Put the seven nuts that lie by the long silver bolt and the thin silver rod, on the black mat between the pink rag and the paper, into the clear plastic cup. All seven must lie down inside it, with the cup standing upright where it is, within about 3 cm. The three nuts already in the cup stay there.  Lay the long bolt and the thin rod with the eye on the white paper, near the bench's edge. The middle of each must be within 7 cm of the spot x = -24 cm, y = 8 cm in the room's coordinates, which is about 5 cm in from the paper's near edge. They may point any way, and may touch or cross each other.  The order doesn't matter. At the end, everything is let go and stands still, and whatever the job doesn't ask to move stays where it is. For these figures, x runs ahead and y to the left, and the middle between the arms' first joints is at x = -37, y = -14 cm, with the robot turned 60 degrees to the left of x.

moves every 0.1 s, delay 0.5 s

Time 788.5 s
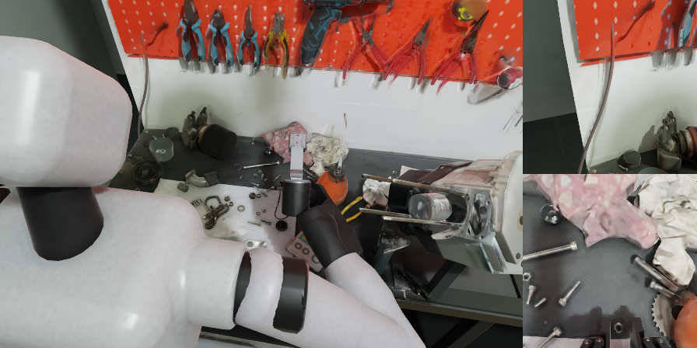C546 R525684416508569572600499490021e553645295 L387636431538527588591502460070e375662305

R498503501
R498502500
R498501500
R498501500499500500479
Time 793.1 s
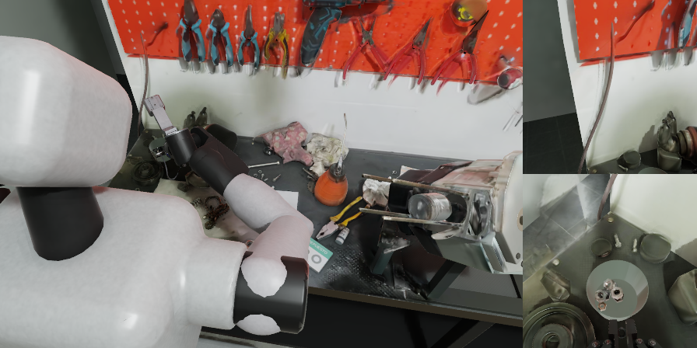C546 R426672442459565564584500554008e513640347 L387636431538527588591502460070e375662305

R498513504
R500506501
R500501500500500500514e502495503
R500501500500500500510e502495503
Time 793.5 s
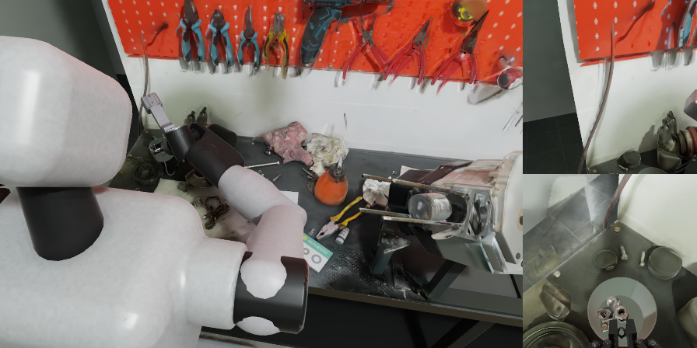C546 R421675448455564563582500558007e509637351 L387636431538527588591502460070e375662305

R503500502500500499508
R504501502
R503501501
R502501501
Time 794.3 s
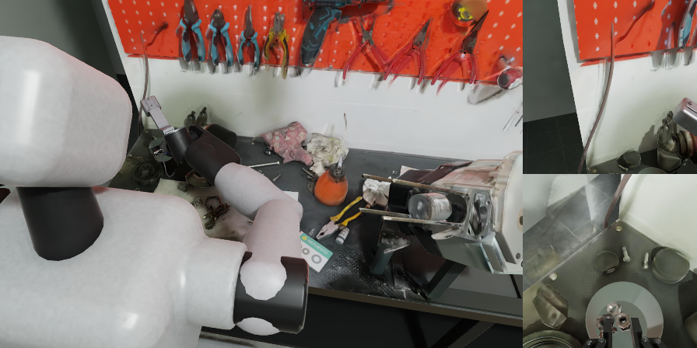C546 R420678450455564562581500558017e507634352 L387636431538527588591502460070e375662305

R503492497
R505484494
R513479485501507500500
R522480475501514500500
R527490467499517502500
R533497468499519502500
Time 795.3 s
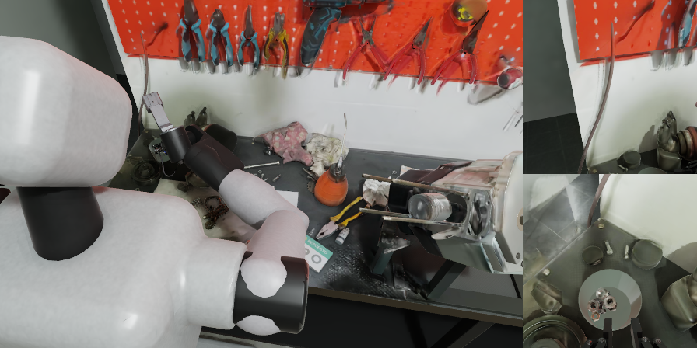C546 R428671443465564568588498547017e511640347 L387636431538527588591502460070e375662305

R544507482499520500500
R545509485499521501500
R545509489499521502500
R546510492498521502500e484512477
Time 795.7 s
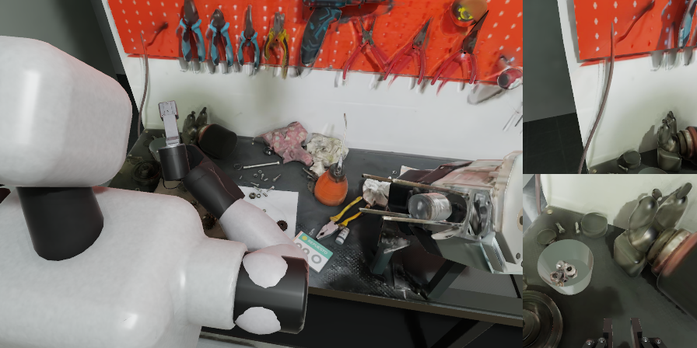C546 R444670433486564575598499519017e511652334 L387636431538527588591502460070e375662305

R548511495498521501500e474512476
R547515495497521502500
R546516496497520502500
R543514496498518502500
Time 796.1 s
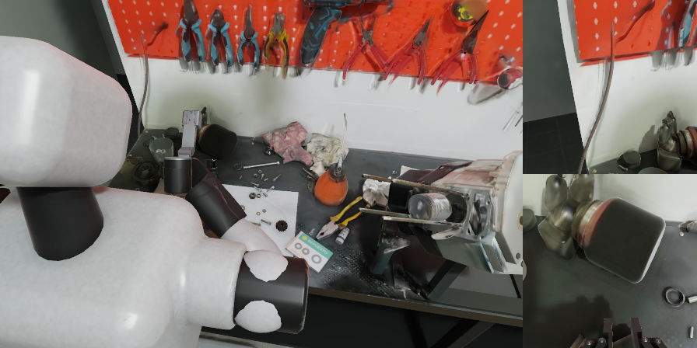C546 R462673427509564576599499490017e510658324 L387636431538527588591502460070e375662305

R531510497499513501500
R520508497499509501500
R509504498499505501500
R503503498
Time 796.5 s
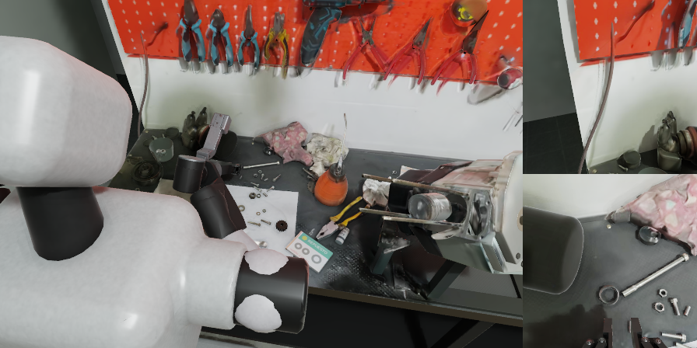C546 R482676426530565570592499461017e502661317 L387636431538527588591502460070e375662305

R501502499
R501502499
hold
hold
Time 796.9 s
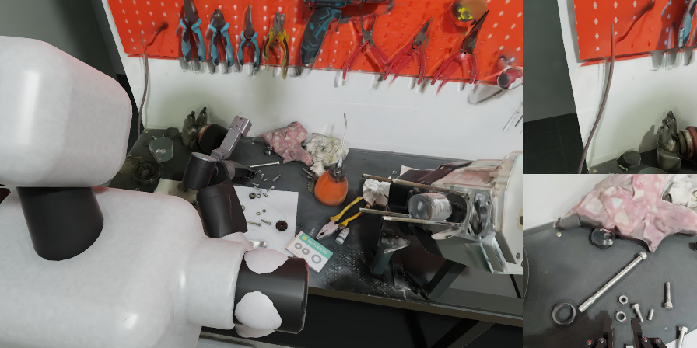C546 R493679426540567563585500447017e497662315 L387636431538527588591502460070e375662305

R503506505499498501500
R505510509498495501500
R509509510498496500500
R508508507499498500500
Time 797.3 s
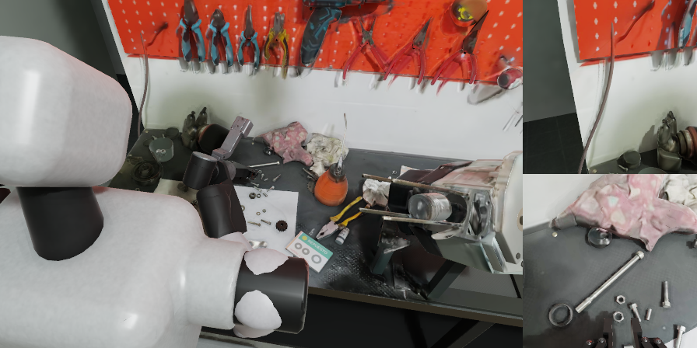C546 R494679425540567563584500446017e496662315 L387636431538527588591502460070e375662305

R504507505
R504507503499499500500
R503506503
R504506503500498500500
R503506503
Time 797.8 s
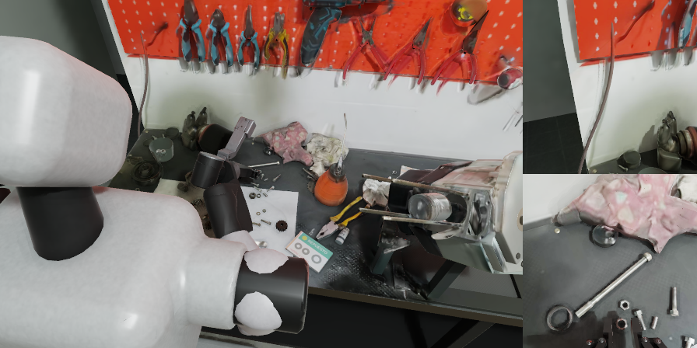C546 R495683428536569563587500450017e499662316 L387636431538527588591502460070e375662305

R503505501
R501504500
hold
hold
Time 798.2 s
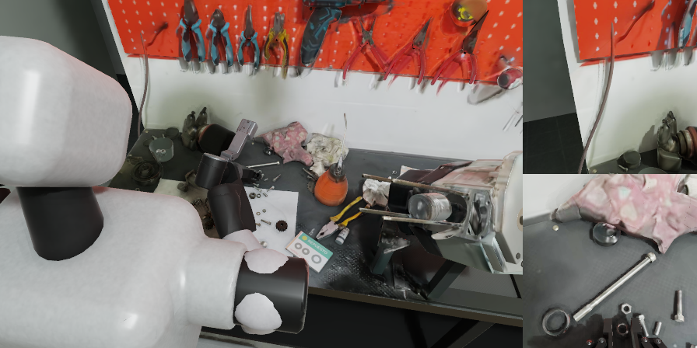C546 R495686430534570563588500452017e500662316 L387636431538527588591502460070e375662305

R500501500500500499483
R500501500500500500483
R500500500500500500490
R500500500500500500490
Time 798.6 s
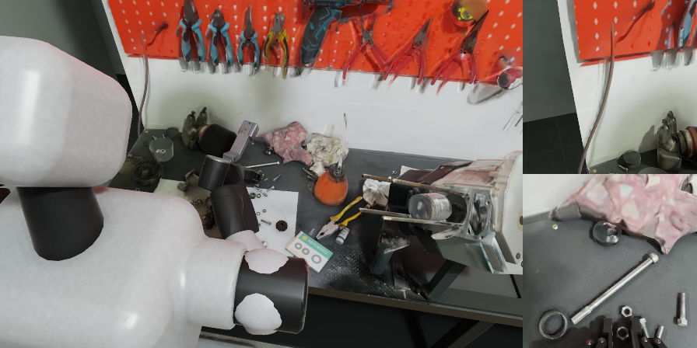C546 R496687430534570563588500453017e502662316 L387636431538527588591502460070e375662305

R500500500500500500490
hold
hold
hold
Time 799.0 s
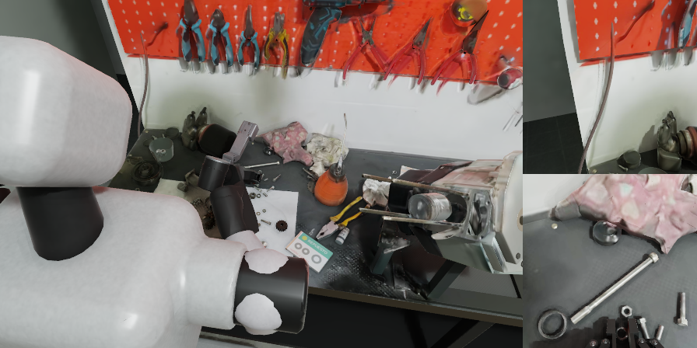C546 R496688430534569563588500453011e502662316 L387636431538527588591502460070e375662305

hold
R500490499
R499481498501500499490
R485469498503494499490
R472463497504488499490
R459473496503483500490
R454487496501480500490e503501496
R453494497501479500490
R454494497501479500490
R453494499501478499490
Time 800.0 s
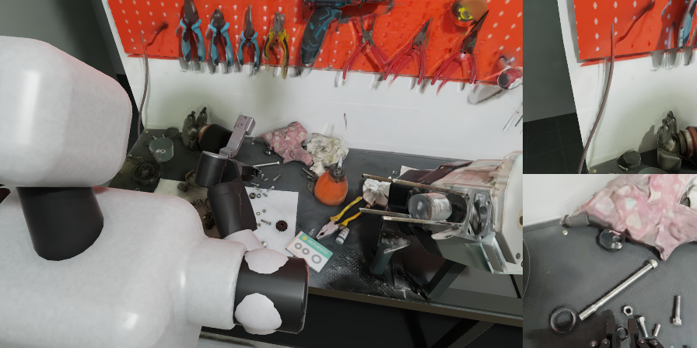C546 R493679429531568566591499458011e501662316 L387636431538527588591502460070e375662305

R453493502502478499490
R453494507502479499490
R454496512501479499490e523482534
R453496518501479499490e523475543
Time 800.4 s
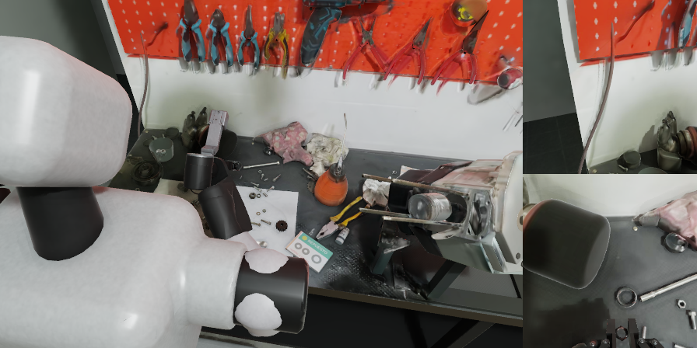C546 R474674428511567574599501485011e503662316 L387636431538527588591502460070e375662305

R456495525503479498490
R456496528502480498490
R460498530502482498490
R470496524502487499490
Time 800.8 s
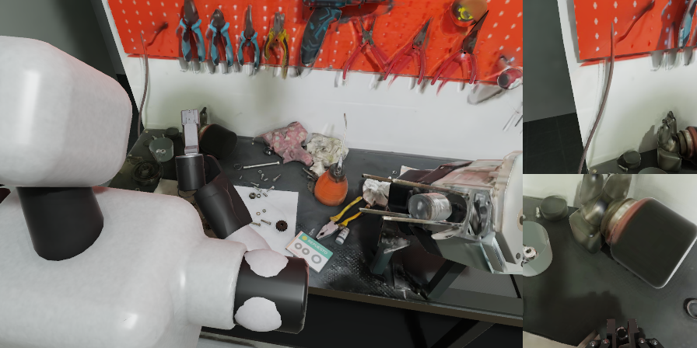C546 R453673428487566574599502516011e508659322 L387636431538527588591502460070e375662305

R481497517501492499490
R491498509501496499490
R496498504e502492507
R499499500e503495504
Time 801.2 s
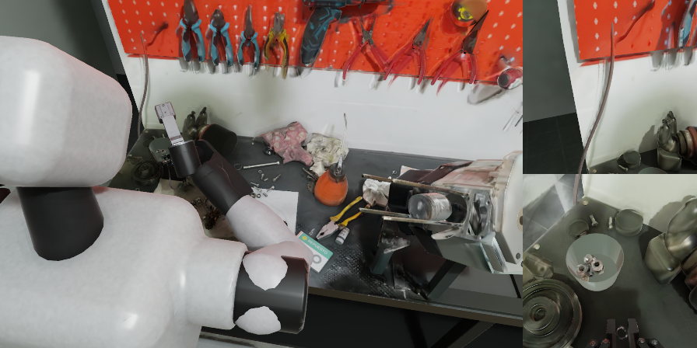C546 R433673436465565567589501545011e514649337 L387636431538527588591502460070e375662305

R502499501
R501499501
R500498501
hold
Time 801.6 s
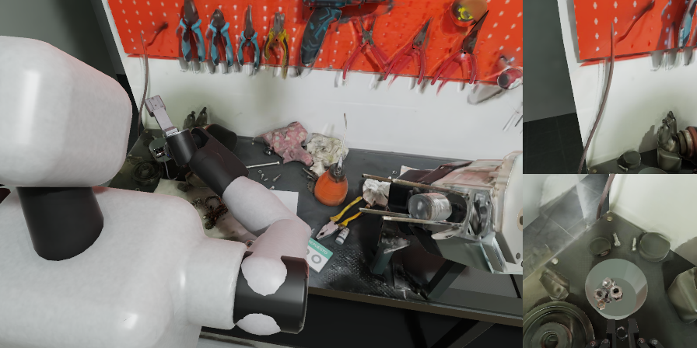C546 R426673441459565564584500554011e512642345 L387636431538527588591502460070e375662305

hold
hold
hold
hold
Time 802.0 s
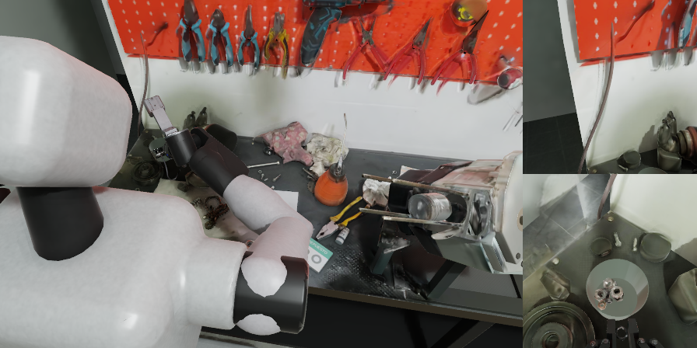C546 R426672442459565564584500554011e513641346 L387636431538527588591502460070e375662305

hold
R496501504
R493501509500498500490
R487504517500496500490
R485507523500496500490
R489512518
R493515511
R496512504
R497506500
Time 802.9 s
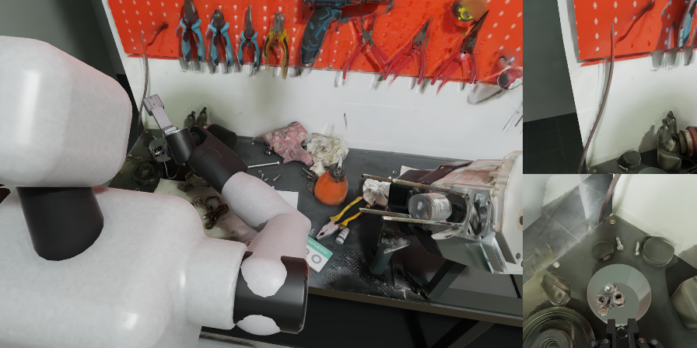C546 R424673444458565563583500556011e512639348 L387636431538527588591502460070e375662305

R498501499500499500514e503496503
R499501499500499500509e503496503
R503500502501500499507
R502500502
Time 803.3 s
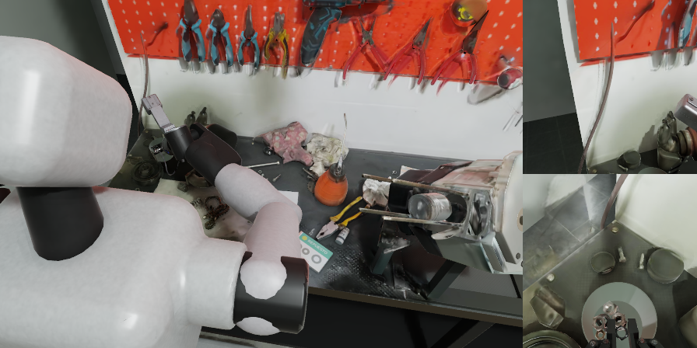C546 R421678450456565562582500558011e507636352 L387636431538527588591502460070e375662305

hold
hold
hold
hold
